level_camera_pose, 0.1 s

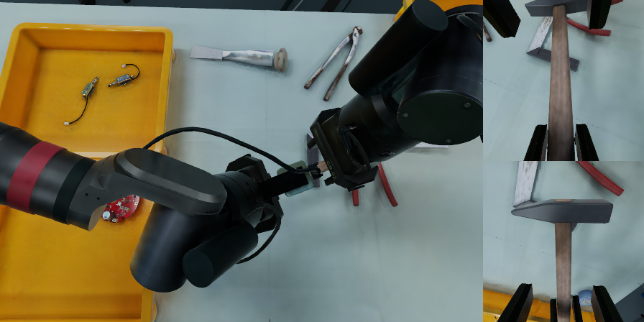R 152 470 138, -19 98 -7, 35 0 -94, 54. L 65 517 104, 48 81 33, 36 15 -92, 26. Camera 612, 3 96 29, 100 -3 0
R538618285481598493535500406054 L516629276548581533536515408026

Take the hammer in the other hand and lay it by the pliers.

L517627276549581533535516408000
